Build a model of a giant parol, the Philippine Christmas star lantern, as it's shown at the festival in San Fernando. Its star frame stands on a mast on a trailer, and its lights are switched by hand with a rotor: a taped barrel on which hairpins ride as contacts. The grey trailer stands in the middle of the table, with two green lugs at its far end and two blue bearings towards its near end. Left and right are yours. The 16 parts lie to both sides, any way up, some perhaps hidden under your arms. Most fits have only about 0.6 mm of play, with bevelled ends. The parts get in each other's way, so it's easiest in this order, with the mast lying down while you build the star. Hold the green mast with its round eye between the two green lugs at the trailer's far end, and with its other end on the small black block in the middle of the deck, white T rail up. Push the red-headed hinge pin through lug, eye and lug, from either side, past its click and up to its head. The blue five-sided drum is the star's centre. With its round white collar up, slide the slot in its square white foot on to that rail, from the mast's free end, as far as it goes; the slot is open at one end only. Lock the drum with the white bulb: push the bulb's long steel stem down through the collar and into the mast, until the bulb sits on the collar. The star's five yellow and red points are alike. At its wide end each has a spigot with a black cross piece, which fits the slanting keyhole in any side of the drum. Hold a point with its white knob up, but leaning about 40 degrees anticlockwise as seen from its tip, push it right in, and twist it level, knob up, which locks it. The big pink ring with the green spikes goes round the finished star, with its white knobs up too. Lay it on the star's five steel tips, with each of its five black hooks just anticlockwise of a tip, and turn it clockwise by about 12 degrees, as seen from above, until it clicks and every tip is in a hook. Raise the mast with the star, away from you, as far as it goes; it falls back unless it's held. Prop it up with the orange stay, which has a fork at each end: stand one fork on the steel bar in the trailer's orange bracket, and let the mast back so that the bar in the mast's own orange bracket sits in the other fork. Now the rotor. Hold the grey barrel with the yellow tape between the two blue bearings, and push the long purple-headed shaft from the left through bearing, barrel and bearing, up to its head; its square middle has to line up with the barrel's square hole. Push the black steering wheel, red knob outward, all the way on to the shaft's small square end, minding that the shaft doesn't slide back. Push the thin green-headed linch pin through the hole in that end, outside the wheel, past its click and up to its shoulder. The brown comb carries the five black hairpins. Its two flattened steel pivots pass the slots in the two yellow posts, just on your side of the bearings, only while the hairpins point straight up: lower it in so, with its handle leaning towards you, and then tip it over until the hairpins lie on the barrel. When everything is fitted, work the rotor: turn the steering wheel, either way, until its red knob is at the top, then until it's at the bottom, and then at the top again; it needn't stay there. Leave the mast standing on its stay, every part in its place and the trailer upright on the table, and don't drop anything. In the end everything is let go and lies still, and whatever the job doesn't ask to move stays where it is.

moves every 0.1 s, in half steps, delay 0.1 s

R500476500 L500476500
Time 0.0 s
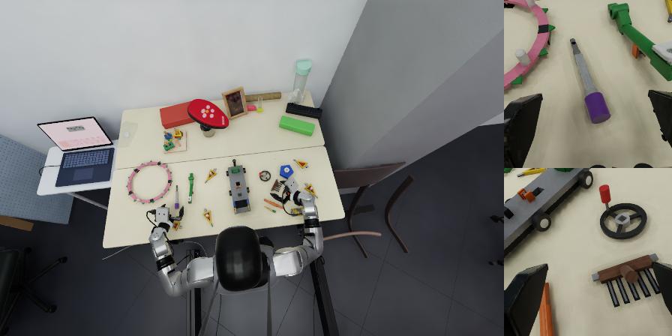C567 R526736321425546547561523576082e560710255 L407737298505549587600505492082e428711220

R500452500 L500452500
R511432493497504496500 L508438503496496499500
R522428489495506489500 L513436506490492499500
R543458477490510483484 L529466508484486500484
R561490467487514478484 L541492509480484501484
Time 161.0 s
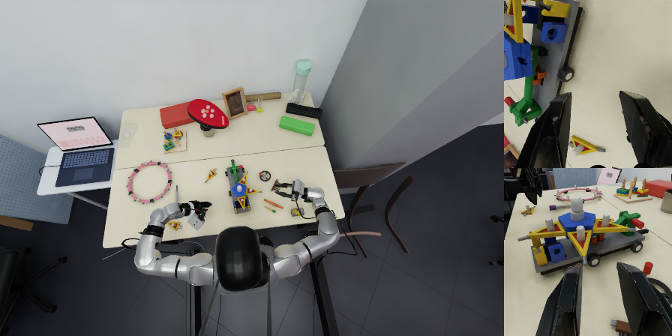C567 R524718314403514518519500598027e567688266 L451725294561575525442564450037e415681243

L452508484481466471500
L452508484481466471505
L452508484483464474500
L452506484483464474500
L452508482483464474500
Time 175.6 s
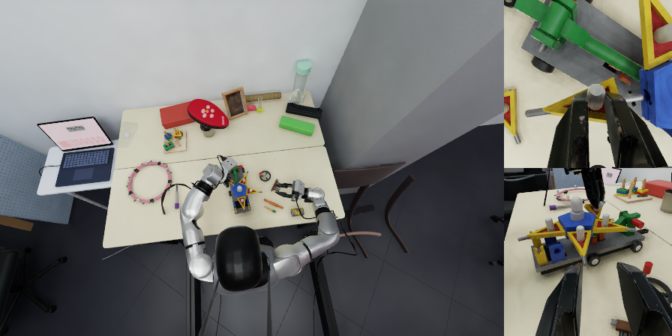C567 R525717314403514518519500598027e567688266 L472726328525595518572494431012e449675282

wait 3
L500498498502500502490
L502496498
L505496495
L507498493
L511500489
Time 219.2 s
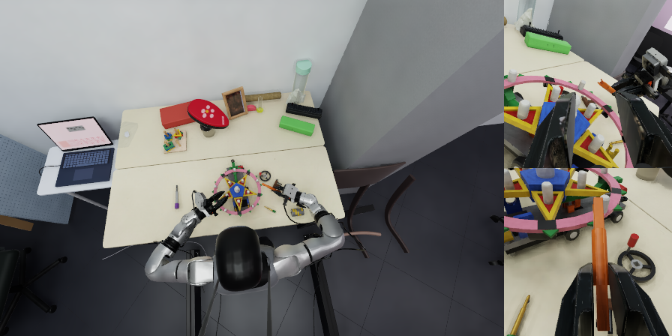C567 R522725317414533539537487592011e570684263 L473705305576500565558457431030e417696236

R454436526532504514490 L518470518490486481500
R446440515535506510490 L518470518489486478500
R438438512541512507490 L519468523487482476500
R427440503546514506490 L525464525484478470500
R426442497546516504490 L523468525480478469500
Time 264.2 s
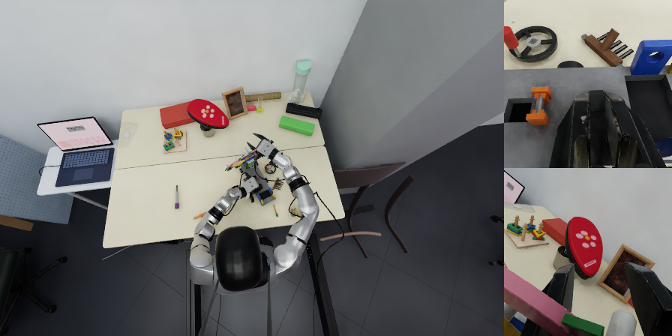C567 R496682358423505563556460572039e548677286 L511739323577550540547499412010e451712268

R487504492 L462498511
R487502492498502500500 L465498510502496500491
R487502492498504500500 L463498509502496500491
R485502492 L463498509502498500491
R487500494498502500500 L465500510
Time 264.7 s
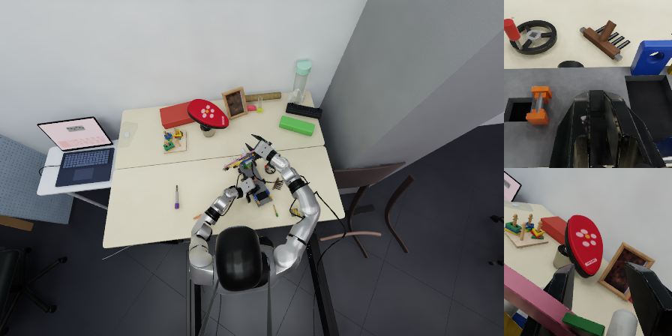C567 R495682357425506566558460571039e549676286 L508739322578550538544499410010e448712267

R487500494500502500500 L465500510502496502491
R485500494500504500500 L465498510
R485500492 L463500509500496502491
R485500492498504500500 L463498509500496500491
R485500492 L463498509500498500491
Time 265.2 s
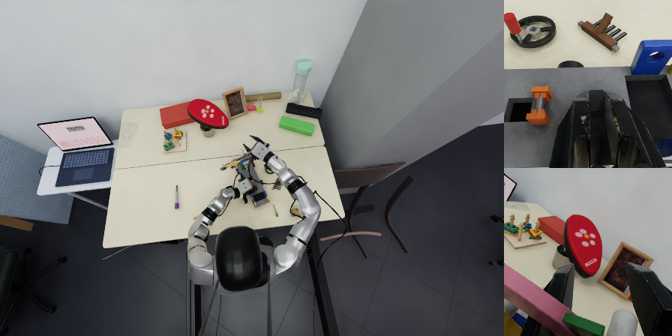C567 R493682356427506568561460569039e549676285 L505739321579550535541500409010e445711267

R485500492500504500500 L463498509
R485500492 L463500509500496500491
R483500492500504500500 L463498509
R483500492 L461500509500496502491
R483500492498504500500 L461500509500496502491
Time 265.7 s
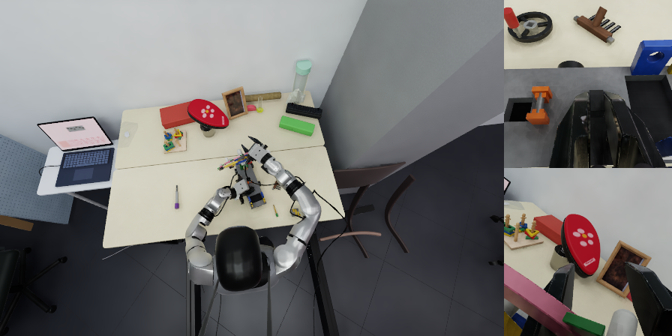C567 R491682355430506571563459566039e549675285 L502739319581550532537499407010e443711266

R483500492 L461500509500496502491
R481500492498504502500 L461498509500496500491
R481500492 L461500509500496500491
R481500490500502502500 L461500509
R481500490500502500500 L461500509500496502491
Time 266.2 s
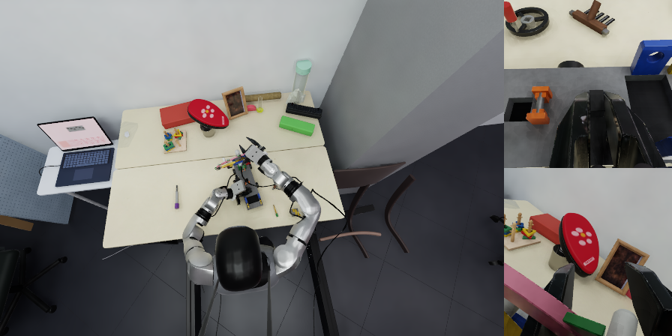C567 R489682354433506574566459563039e549675286 L498739318582549528533499406010e440710265

R479500489498502500500 L459500509
R479500489498502500500 L459500509500496502491
R481500490498502502500 L461500509
R481500490500502502500 L459500509500496502491
R479500489 L459500509
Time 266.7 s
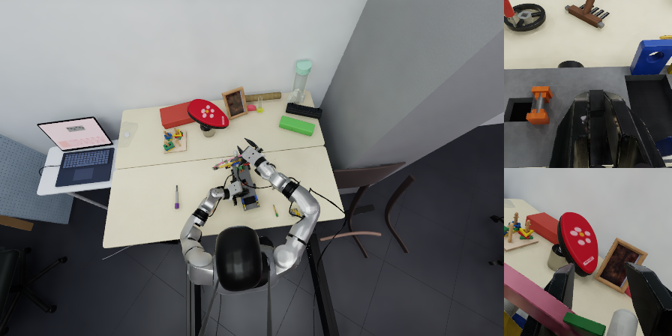C567 R487682353436506577569459560039e548675286 L495739317583550525529500404010e438709264

R479500489500502502500 L459500509500496502491
R479500489498502500500 L459500509
R481500490498502500500 L459500507500496502491
R481500490 L461498509
R481500490500502502500 L461500507500496502491
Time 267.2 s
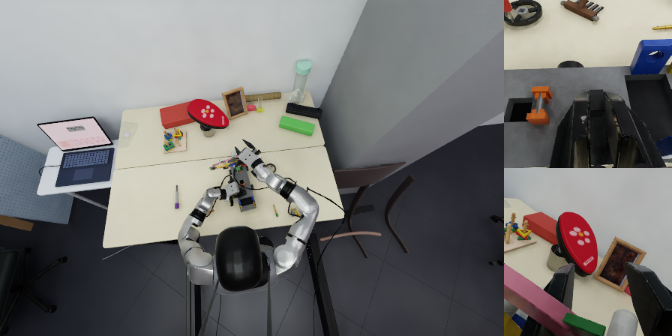C567 R485682352439507579571459558039e547674287 L491739315584550522526500403010e436708263

R481500490 L461500507
R481500490498502502500 L459500507500496500491
R481500490498502502500 L461500507
R481500490 L461500507500496502491
R485498490 L465500510500494502491
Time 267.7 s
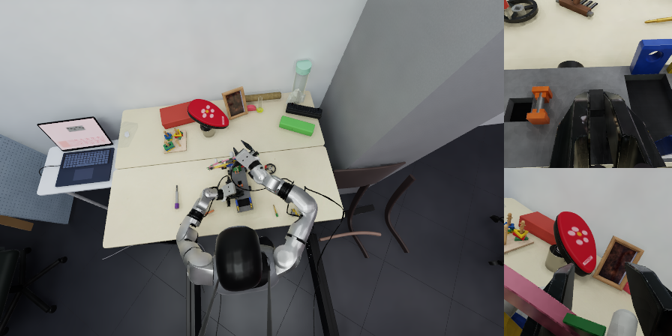C567 R484682351442506582573459555039e546674287 L489739314585549519522500403010e435708263

R489498493 L468500512500492502491
R489498493 L472500513500490502491
R489498495 L472500513500490502491
R487500494 L474500515500490502491
R487498494 L474500513500490502491
R489498495 L472500513499490504491
R491498495 L472500515499490504491
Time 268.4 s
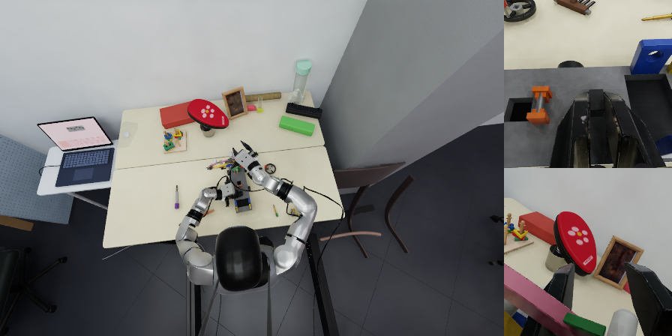C567 R483682351443506582573459554039e545674287 L488739314585549518521500402010e435708263

R492498497 L474500515500490502491
R494498497 L474500513500490502491
R496500498 L474500515500490502491
L476500515500490502491
L474500515500490502491
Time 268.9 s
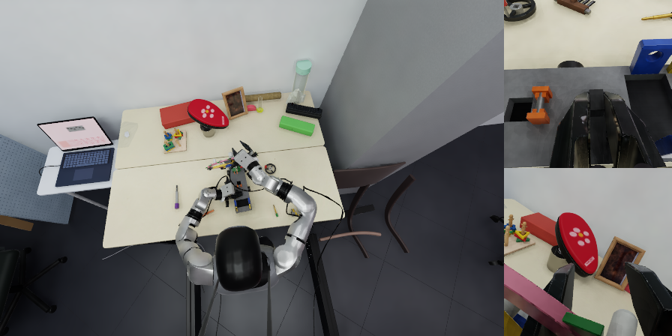C567 R483682350442506581573460555039e545675287 L488739313585549518521500402010e435708262

L474500515500490502491
L476500515500490502491
L476500515500490502491
L476500515499490504491
L476500515499490504491
L476500513504488502491
L474500515506492503491
R502500500 L478500513508498503491
L480506514504502499491
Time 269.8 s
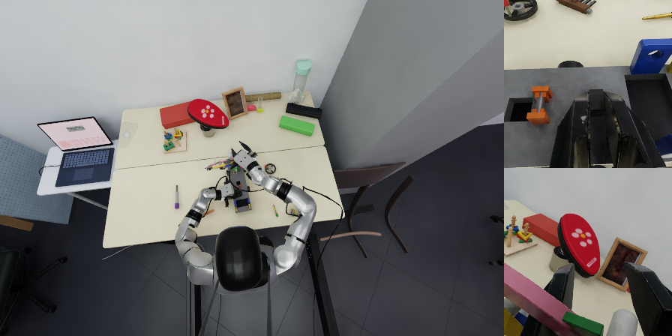C567 R482682350441506581573460556039e545675287 L487739313585548519521500402010e434708262

L482506516
L484504516
L484504516501492504491
L484504516501492504491
L484504516501492504491
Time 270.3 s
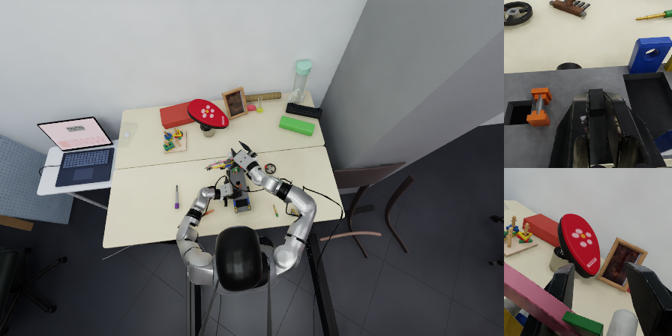C567 R482682350442506581573460556039e545675287 L487739313587546515517501401011e435708263

L484504516503492504491
L484504516503490504491
L484504516503490504491
L484504516503490504514
L482504516501490504511
L484504514501490504507
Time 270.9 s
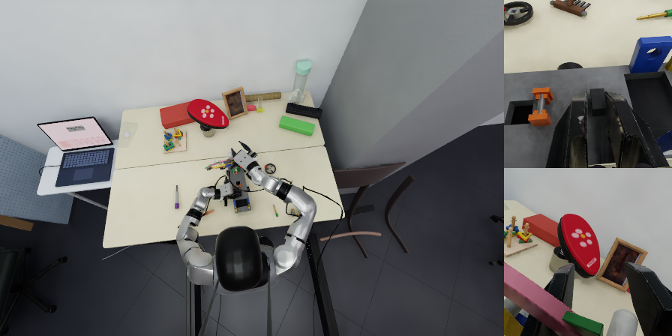C567 R482682350442506581573460556039e545675287 L486739314587546517518502402017e435708263

L487504506500494502500
L489504507
L489504507
L489504507
L489502507
L489502507
L491502505
L491502505
L489502507
L489502507
L489502507
R502500500500502500508 L490498501
R506498501500502498508 L491494495
R510496503 L489484493
R516494504 L491476495
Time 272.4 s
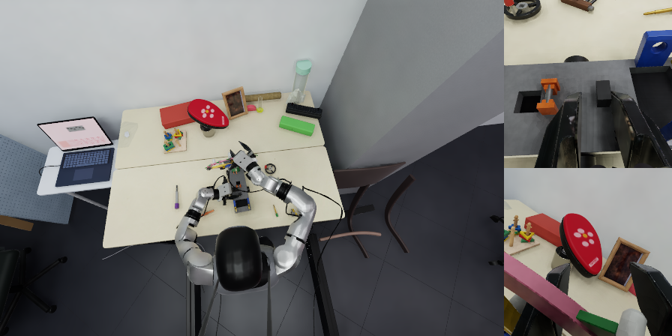C567 R481682349441507580572460557047e545675287 L484739314585549520521503402021e434707262

R517492506 L493464495
R517490506 L495458495501502494500
R517490508 L497460494501504494500
R515490508 L501466492501506494500
R515488510504504502500 L503468494501506494500
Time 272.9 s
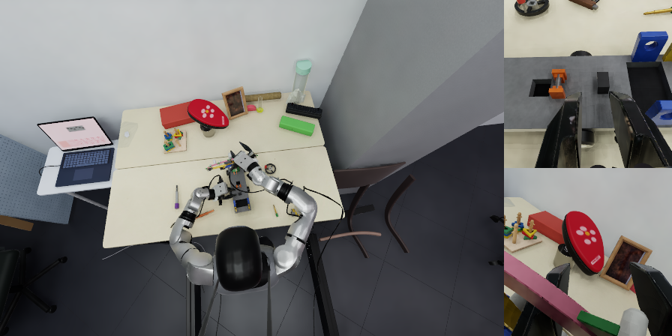C567 R482683349440508579571460558047e546675287 L480735314584551521523502403021e430705260

R515488510504504502500 L502470496503504494500
R515488510504504502500 L502472496503504494500
R511490507504506502500 L501472496503504494500
R507490505 L501474494501504494500
R504494502 L504478497501504494500
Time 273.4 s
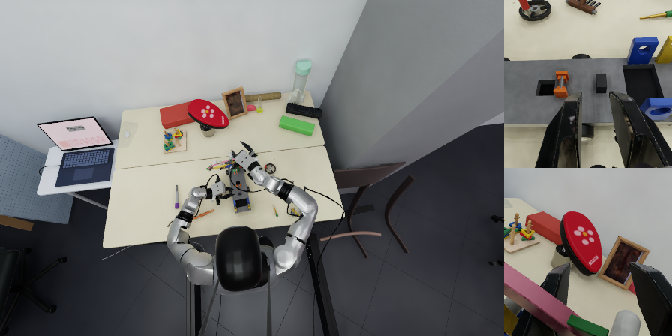C567 R483682349441507580572460557047e546675287 L478731313584551521523502403021e428703260

L508482497501504494500
L510486497503504494500
L510486497503504494500
L510486499503504494500
L508488497501504494500
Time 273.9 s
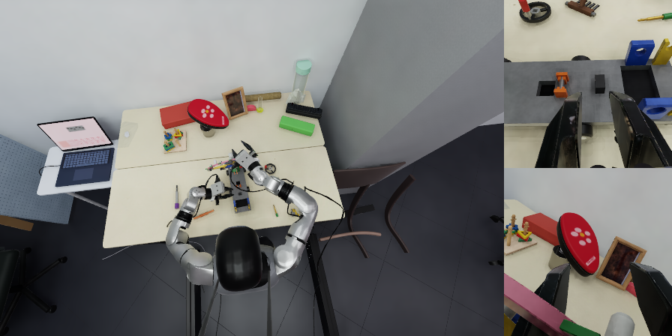C567 R483682350441506581573460556047e546675287 L477730313584550521523502403021e428703260

L506490499
L506492499
L504496501
hold
hold
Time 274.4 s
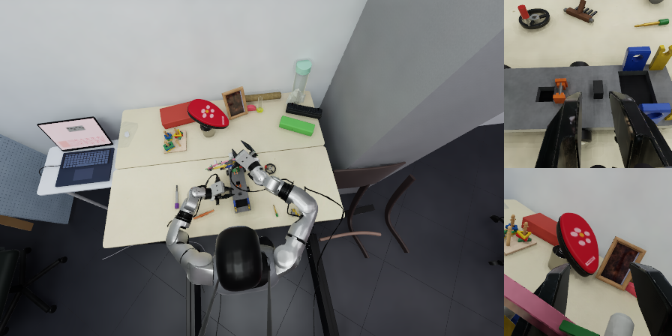C567 R483682350442506581573460556047e546675287 L478729313585548520522502402021e428702260

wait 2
L487502494497500510500
L473506489493498521500
L456512478488496535500
L447518471483496540500
L442520466482494544510
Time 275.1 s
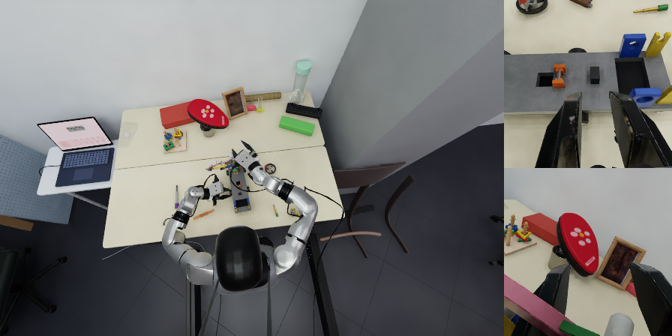C567 R483682350442506581573460556047e546674287 L474729311579559519522501403021e425699259

L440520464482494546510
R499500508496500499500 L440518462482492546514
R498500514490500497500 L438518462482492546509
R497502520488500497500 L436520462482490548510
R496504520486500498500 L433518459482488548506
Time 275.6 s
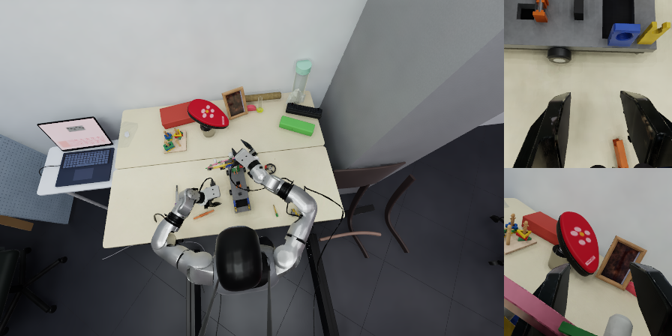C567 R483681351441509581572461557047e545674287 L462731303555582513526497404039e420690257

R496506520486500498500 L433518457484488548500
R496506520486500498500 L431518457484488548500
R498504518488500497500 L437520460486488545500
R498504516490500499500 L442518464489486541500
R498504514490500499500 L451516470492488535500
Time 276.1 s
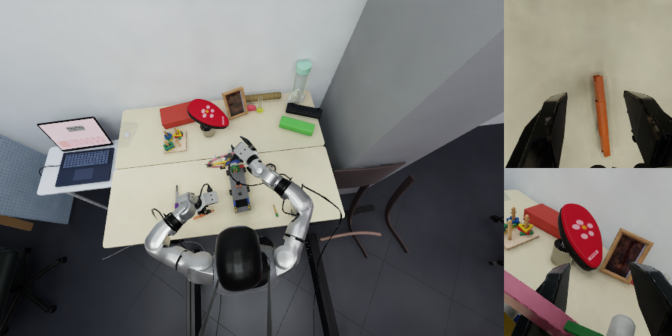C567 R482682355442516580572464560047e541672289 L450733295525597506533497406044e419684256

R498504512492500499500 L458516479494490531500
R499502510492500499500 L462516481495490528500
R497504508494500499500 L468516486497490524500
R497504506494500499500 L473514489497492522500
R497502506 L475512491497494520500
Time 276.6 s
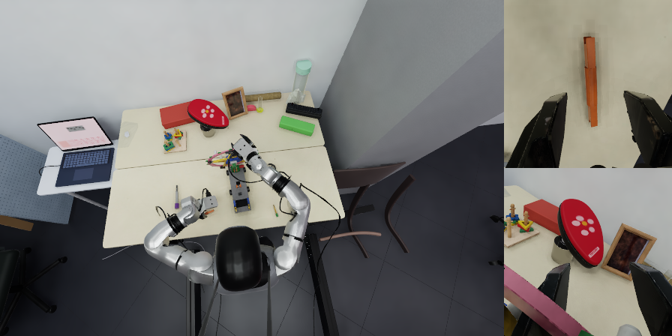C567 R482683358442520579572467561047e539672289 L444735290507600501538499408044e419682257

R498502504 L478508495500494516500
R497504508494500497500 L484508498501496510500
R497504510490498497500 L488506500501496506500
R497504510490500497500 L490504503
R501506506494500497500 L490504503
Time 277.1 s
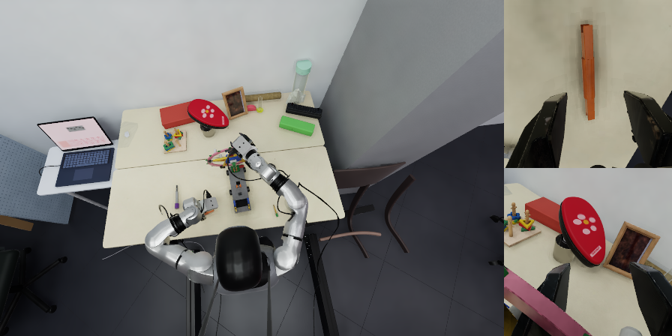C567 R481683359442524578571469563047e537671290 L442736288501600500539500408044e419682258

R502506502 L490504503
R500504500 L492502503
L494502501
hold
hold
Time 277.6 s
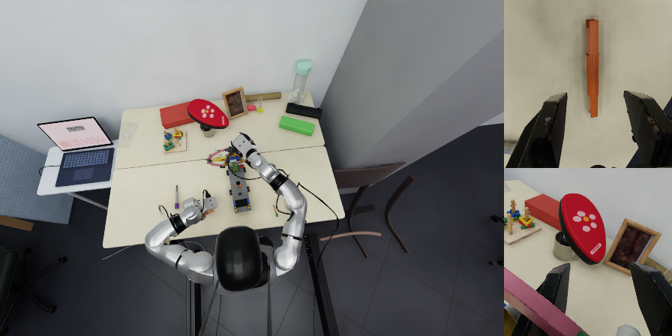C567 R481683360442525578571469563047e536671290 L441737289499600501540501408044e419682258

hold
hold
L500516500
L500530500498500500500
L500528502
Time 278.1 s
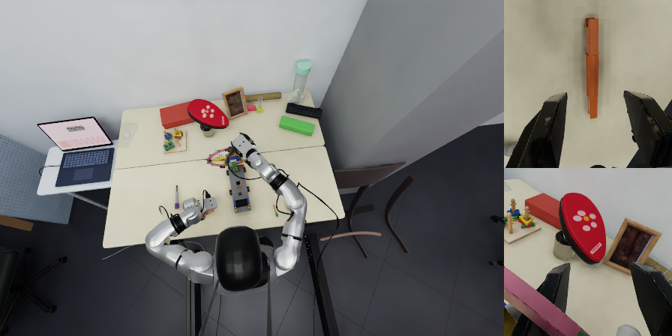C567 R481683360442525578571469563047e536671290 L441738289499600500541501409044e419683257

L499524504
L498520502500500498500
L500520502
L501514504
L503512504
